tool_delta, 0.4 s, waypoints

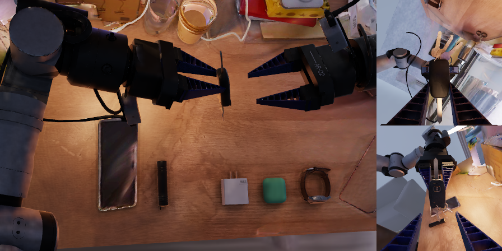R 242 638 205, -96 22 -17, -4 50 86, 61. L 168 629 206, 97 23 -9, -4 50 87, 35. Camera 871, 19 96 20, 98 -19 0

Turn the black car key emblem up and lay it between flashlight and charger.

R501499550504501499499 L500500500500500500475
